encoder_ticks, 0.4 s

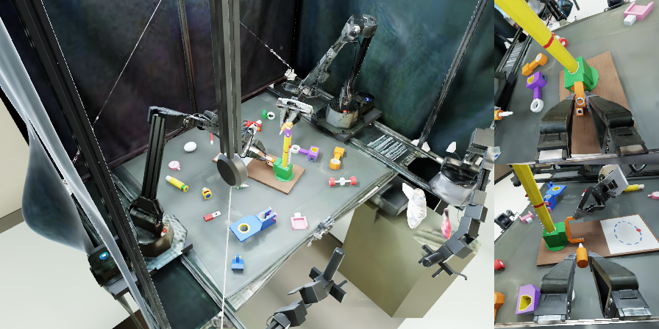R joints -51 -7 69 -80 -62 37, 57 -172 124, -29 89 -35, 96 26 -13, 14. L joints 24 31 10 106 -68 -22, 10 -26 86, -76 -46 -45, -24 85 -47, 12. Camera -682 661 1017, 54 -46 -71, -66 -75 0
1473,1967,2838,1143,1340,2468,14,2322,2398,2160,3258,1278,1794,12

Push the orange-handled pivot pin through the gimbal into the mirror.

1473,1967,2838,1143,1340,2468,0,2332,2384,2280,3107,1310,2112,0
